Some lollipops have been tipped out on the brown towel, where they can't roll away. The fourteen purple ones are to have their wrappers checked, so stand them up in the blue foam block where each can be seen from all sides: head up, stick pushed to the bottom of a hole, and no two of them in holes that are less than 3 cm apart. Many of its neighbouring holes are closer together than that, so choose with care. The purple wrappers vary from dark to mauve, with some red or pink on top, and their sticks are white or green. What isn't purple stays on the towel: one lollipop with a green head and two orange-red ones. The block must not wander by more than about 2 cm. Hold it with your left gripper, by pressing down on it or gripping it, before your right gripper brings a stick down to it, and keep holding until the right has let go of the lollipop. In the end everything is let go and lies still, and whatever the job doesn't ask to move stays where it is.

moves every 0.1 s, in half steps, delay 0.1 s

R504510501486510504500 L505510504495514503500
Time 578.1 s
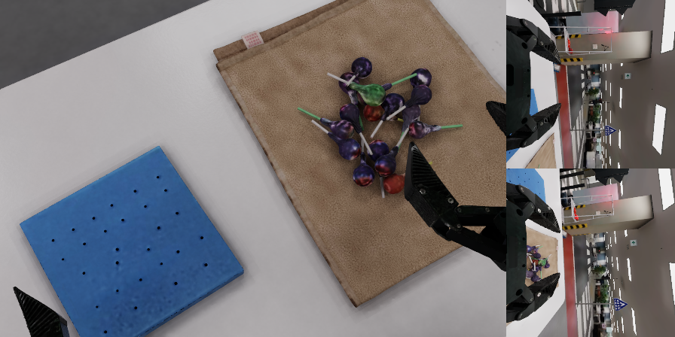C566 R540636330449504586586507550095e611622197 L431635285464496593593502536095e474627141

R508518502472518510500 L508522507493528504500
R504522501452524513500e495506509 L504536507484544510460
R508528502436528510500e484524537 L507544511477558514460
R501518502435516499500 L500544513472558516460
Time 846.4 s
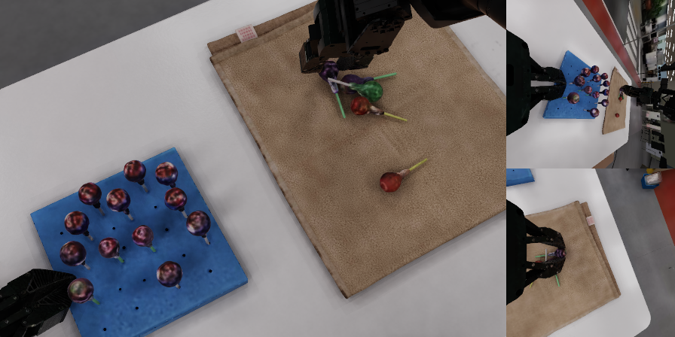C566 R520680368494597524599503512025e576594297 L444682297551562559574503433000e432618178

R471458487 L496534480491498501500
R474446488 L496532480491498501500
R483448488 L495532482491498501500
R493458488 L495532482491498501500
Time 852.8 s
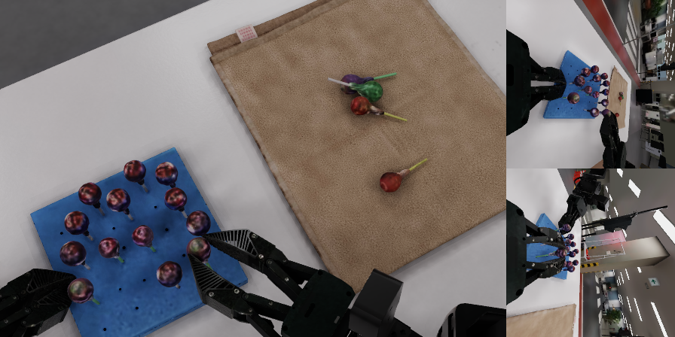C566 R480664301416510553554516583025e612625255 L444682297552562559574503432000e432618178

R500506500 L496532480491498503500
R498506499 L495532482491498503500
R498504499 L495532482493498502500
R498506499 L495532482493498502500
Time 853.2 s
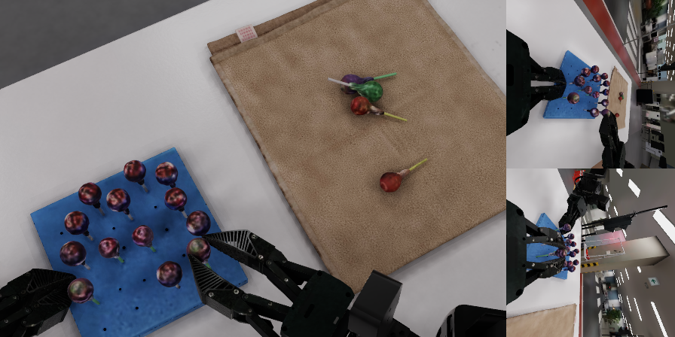C566 R480665301416509553554516583025e611625254 L444682297552562559574503432000e432618178

R498506501 L496534480491498501500
R498508501 L496534480491498501500
R498508501 L496534480491496501500
R498508501 L496534480491496501500
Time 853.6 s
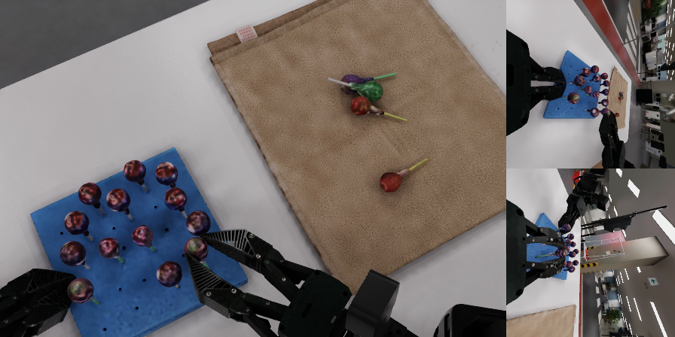C566 R480665301416509553554516583025e611626254 L444682297552562559574503432000e432618178

R500508500 L496534480491498501500
R501508498 L496532480491498501500
R501506498 L495532482491498501500
R501506498 L495532482491498501500
R501508498 L495532482491498501500
R501506498 L496532480491498501500
R501506498 L496534480493498502500
R501502498 L496534480493498502500
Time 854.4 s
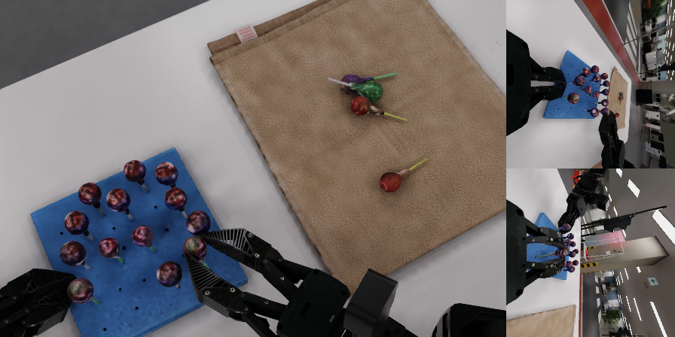C566 R479665301416509553554516583025e611626255 L444682297552562559574503432000e432618178

R501496498 L496534480491498501500
R505496497 L496534480491498501500
R509498497 L496534480491498501500
R507502498 L496534480491498501500
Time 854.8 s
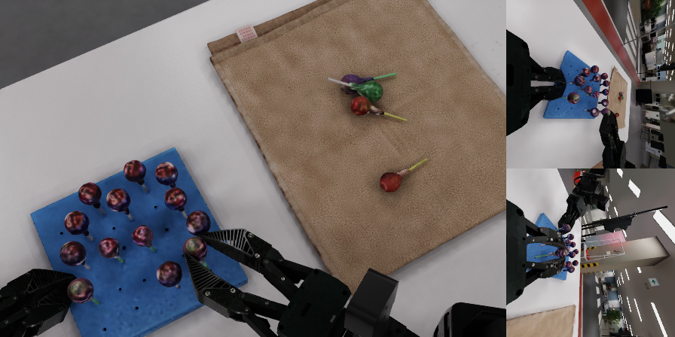C566 R480665301416510553554516583025e611625255 L444682297552562559574503432000e432618178

R502502499 L496534480491498501500
R502504499 L496534480491498501500
R500506500 L496534480491498501500
R498506499 L496534480491498501500
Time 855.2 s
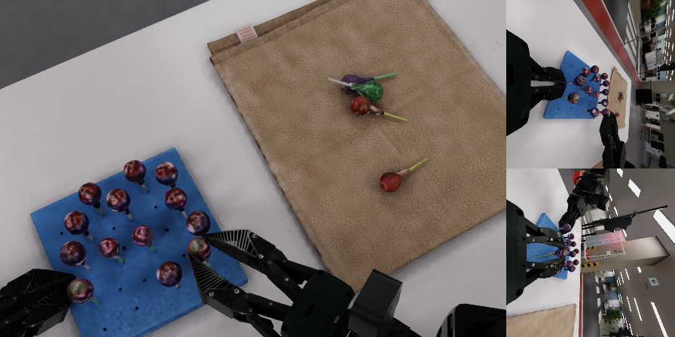C566 R480665301416509553554516583025e611625255 L444682297552562559574503432000e432618178

R498506499 L496534480491498501500
R498506499 L496534480491498501500
R498508501 L496534480491498501500
R498508501 L496534480491498501500
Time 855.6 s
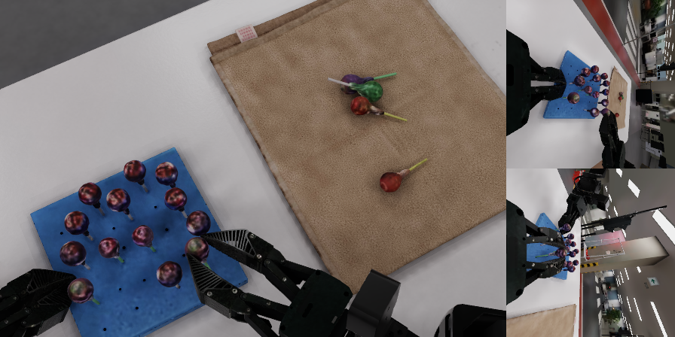C566 R480665301416509553554516583025e611626254 L444682297552562559574503432000e432618178

R498510501 L496534480491498501500
R500510500 L495532482491498501500
R500508500 L495532482491498501500
R502508499 L496534480491498501500
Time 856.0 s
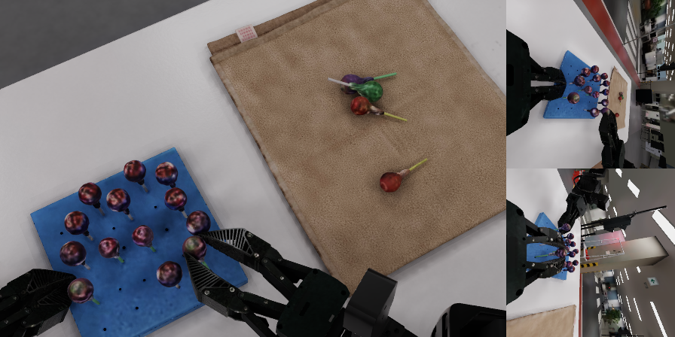C566 R479665301416509553554516583025e610626254 L444682297552562559574503432000e432618178

R502508499 L496534480491498501500
R502508499 L496534480491498501500
R502508499 L496534480491498503500
R502508499 L496534480491498503500
R501508498 L496534480491498501500
R501508498 L496534480491498501500
R501502498 L496534480491498501500
R501498498 L496534480491498501500
R501496498 L495532482491498501500
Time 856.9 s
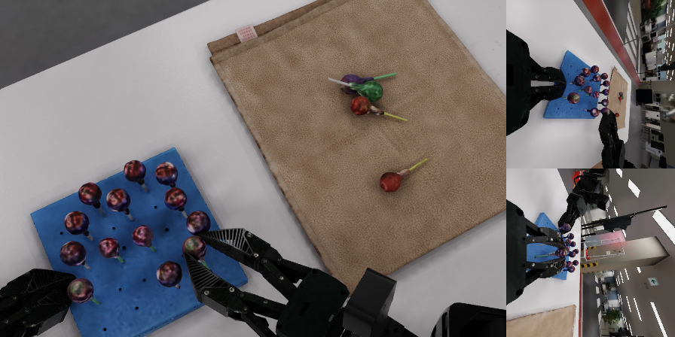C566 R479665301416509553554516583025e610626255 L444682297552562559574503432000e432618178

R501496498 L495532482491498501500
R501494498 L496534480491498501500
R500492500 L496534480491498501500
R500490500 L496534480491498501500
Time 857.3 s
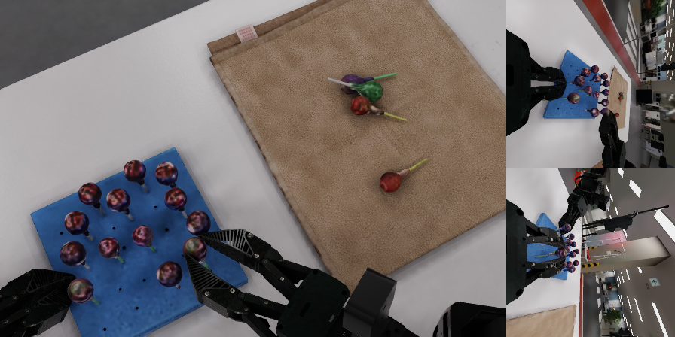C566 R479665301416510553554516583025e611625255 L444682297552562559574503432000e432618178

R500488500 L496534480491498501500
R498484499 L496534480491498501500
R498484501 L496534480491498501500
R498486501 L496534480491498501500
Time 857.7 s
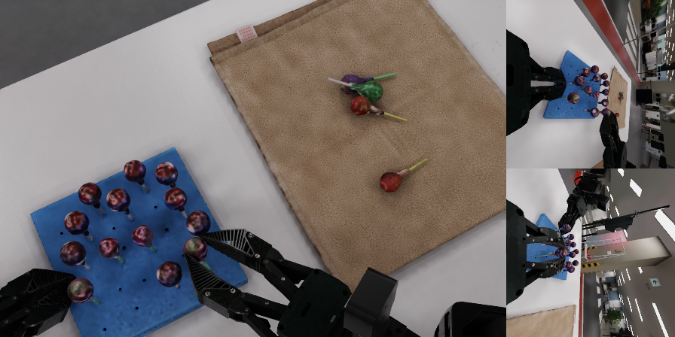C566 R479664301416511553554516583025e612625255 L444682297552562559574503432000e432618178

R499490502 L496534480491498501500
R499490504 L496534480491498501500
R499490504 L496534480491498501500
R499490502 L496534480491498501500
R499490502 L496536480491498501500
R498490501 L496536480491498501500
R498490501 L496534480491498501500
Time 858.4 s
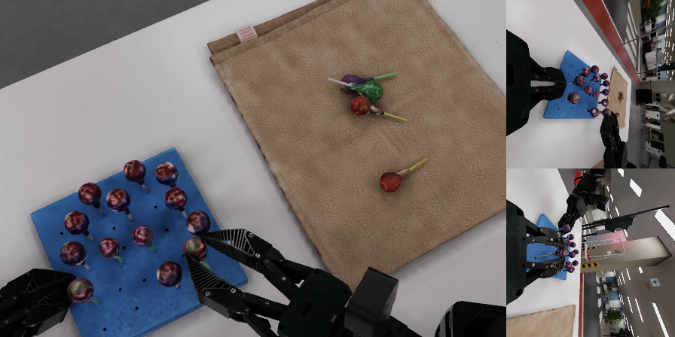C566 R480664301416511553554516583025e612625255 L444682297552562559574503432000e432618178

R498490501 L496534480491496501500
R498490501 L496534480491496501500
R498490501 L496532480491498501500
R498492501 L495532482491498501500
R499494502 L495532482491498501500
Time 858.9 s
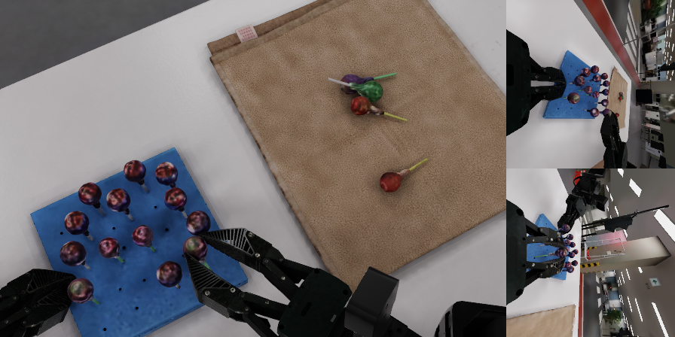C566 R479663301416510553554516583025e612625255 L444682297552562559574503433000e432618178

R499496502 L496532480491498501500
L496534480491498503500
L496534480491498503500
R504500501 L496534480491498501500
R508504500 L496534480491498501500
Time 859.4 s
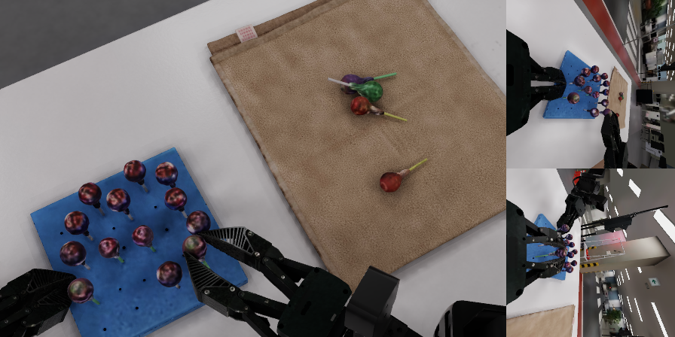C566 R479663301416510553554516583025e612625255 L444682297552562559574503433000e432618178

R506508500 L496532480491498501500
R504512499 L495532482491498501500
R502510499 L495532482491498501500
R501510498 L496534480491498501500
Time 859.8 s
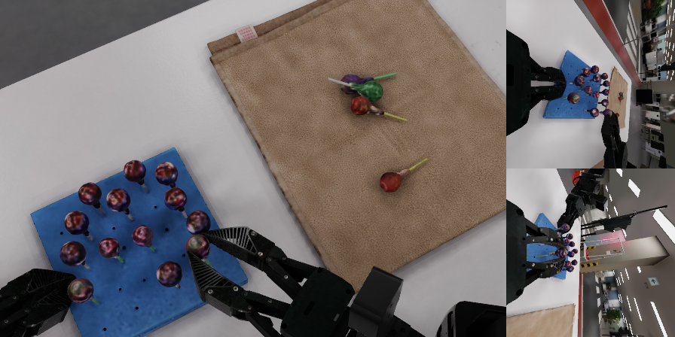C566 R480664301416509553554516583025e612625255 L444682297552562559574503432000e432618178

R501510498 L496534480493498502500
R501510498 L496534480493498502500
R501510498 L496534480491498501500
R501510498 L496534480491498501500
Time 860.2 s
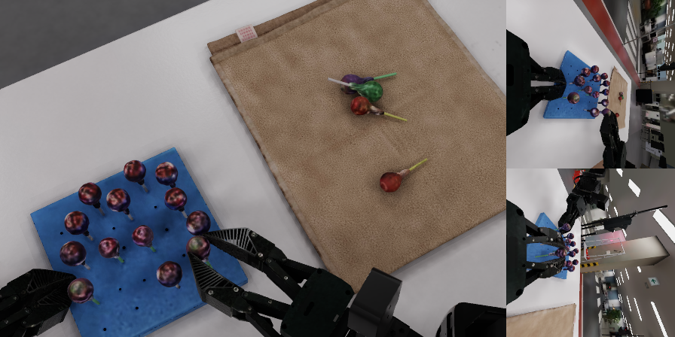C566 R480665301416509553554516583025e611625255 L444682297552562559574503432000e432618178

R501510498 L496534480491498501500
R501510498 L496534480491498501500
R501512498 L496534480491498501500
R503516497 L496534480491498501500
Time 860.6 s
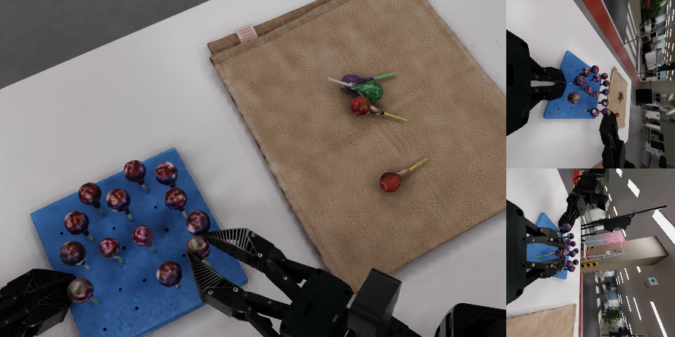C566 R480665301416509553554516583025e611625254 L444682297552562559574503432000e432618178

R500500500500500500490 L496534480491498501500
L496534480491498501500
L496534480491498501500
L496534480491498501500
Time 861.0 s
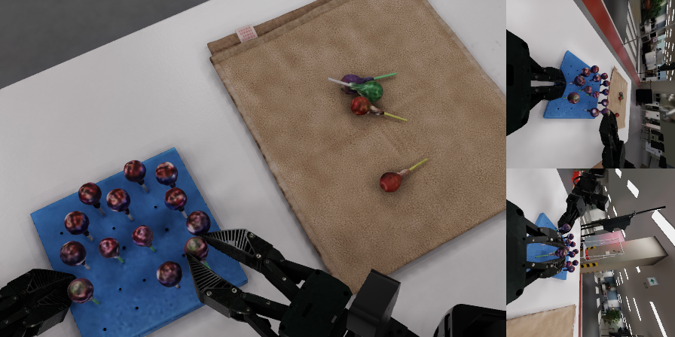C566 R480665301416508553554516583025e611626254 L444682297552562559574503432000e432618178

L496534480491498501500
L496532480491498501500
L495532482491498501500
R502500501 L495532482491498501500
R502498501 L496532480491498501500
R502498501 L496534480491498501500
R504498499 L496534480491498501500
R502502499 L496534480491498501500
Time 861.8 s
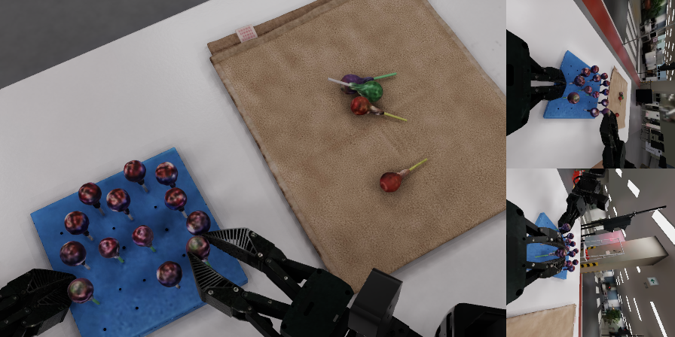C566 R481665301416509553554516583025e611625255 L444682297552562559574503432000e432618178

L496534480491498501500
R500504500 L496534480491498501500
R498506499 L496536480491498501500
R498506499 L496536480491498501500
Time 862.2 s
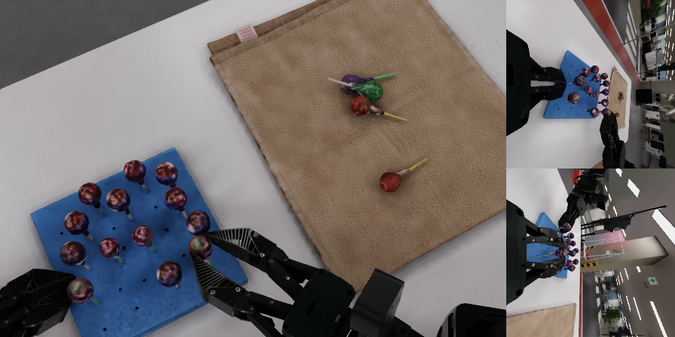C566 R481665302416508554554516582025e611625254 L444682297552562559574503432000e432618178

R496506499 L496534480491498501500
R496508499 L496534480491496501500
R496508499 L496534480491496501500
R496510501 L496534480491498503500
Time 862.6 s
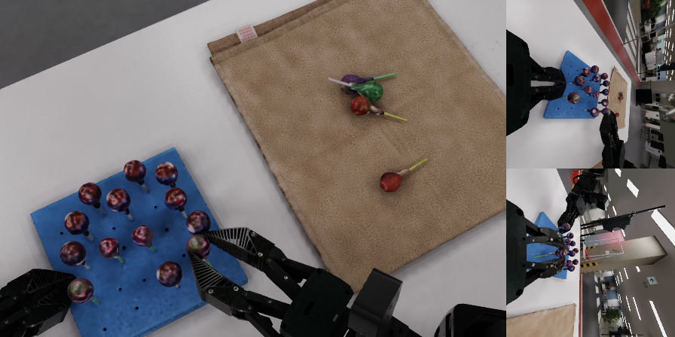C566 R480665302416508554554517582025e611626254 L444682297552562559574503433000e432618178

R496510501 L496532480491498503500
R498510499 L495532482491498501500
R500510500 L495532482491498501500
R501510498 L495532482491498501500
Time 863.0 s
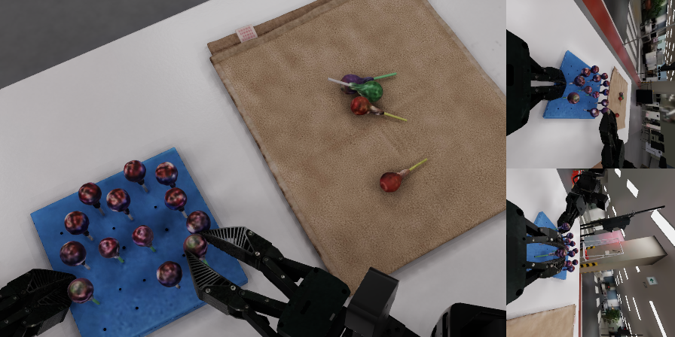C566 R479665302416508553554517583025e610626254 L444682297552562559574503433000e433618178

R502510499 L496532480491498501500
R502510499 L496534480491498501500
R502508499 L496534480491498501500
R502508499 L496534480491498501500
R501510498 L496534480491498501500
R501510498 L496534480491498501500
R502508499 L496534480491498501500
R502508499 L496534480491498501500
R502508499 L496534480491498501500
R502508499 L496534480491498501500
R502506501 L496534480491498501500
R502506501 L496534480491498501500
R502506499 L496534480491498501500
R502506499 L496534480491498501500
R502506501 L496534480491498501500
R502506501 L496534480491498501500
R502506499 L496534480491498501500
R502506499 L496534480491498501500
R502506501 L496534480491498501500
R502506501 L496534480491498501500
R502506499 L496534480491498501500
R502506499 L496534480491498501500
R502508499 L496534480491498501500
R504512499 L496534480491498501500
R510512495 L496534480491498501500
R513514491 L496534480491498501500
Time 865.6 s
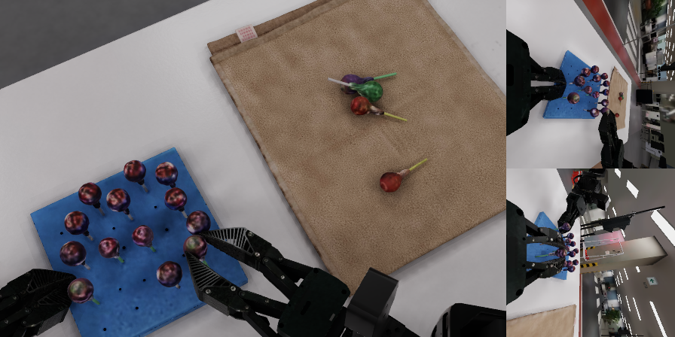C566 R480666302416508553554517583025e610626254 L444682297552562559574503433000e433618178

R515514492 L496534480491498501500
R515518492 L496534480491498501500
R516522490 L496532480491498501500
R511526491 L496532480491498501500
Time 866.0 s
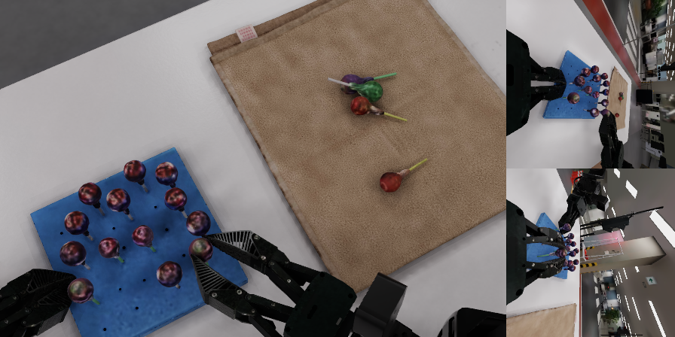C566 R481666301416507553554517583025e611626253 L444682297552562559574503433000e433618178

R508530494 L496532480491498501500
R506524495 L496532480491498501500
R503520497 L496532480491498501500
R498516499 L496532480491498501500
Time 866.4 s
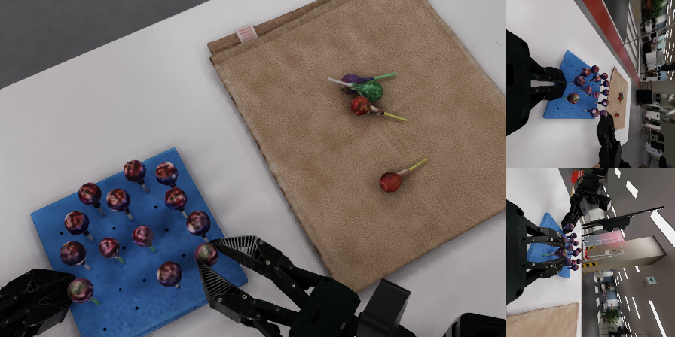C566 R482668300416507554554517583025e611626253 L444682297552562559574503433000e433618178

R496512501 L495532482491498501500
R493508502 L496534480491498501500
R493506502 L496534480491498501500
R498506501 L496534480491498501500
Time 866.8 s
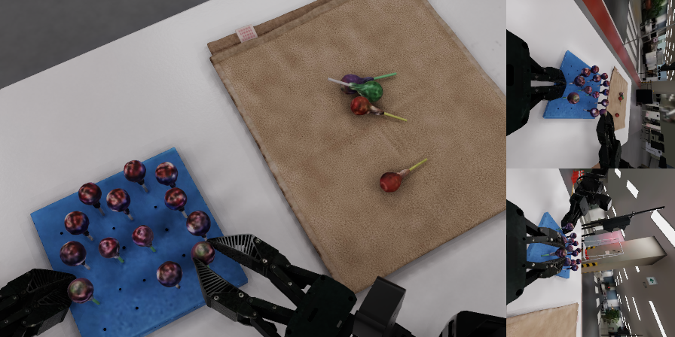C566 R481668301416508553554516583025e610626253 L444682297552562559574503433000e432618178

R500506500 L496534480491498501500
R500506500 L496534480491498501500
R500506500 L496534480491498501500
R500506500 L496534480491498501500
R500504500 L496534480491498501500
R500504500 L496534480491498501500
R500504500 L496534480491498501500
R500504500500500500514 L496536480491498501500
